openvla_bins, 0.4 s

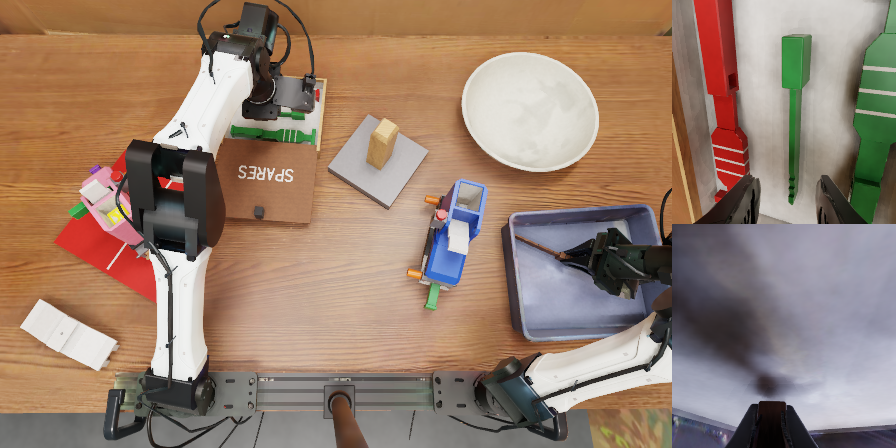R 441 67 813, -47 3 88, -44 86 -27, 11. L -131 -239 857, 4 0 100, -5 100 0, 24. Camera 816, 1 -30 -95

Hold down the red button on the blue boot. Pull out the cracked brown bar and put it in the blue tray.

128 128 128 128 128 128 71 128 128 128 128 128 127 62
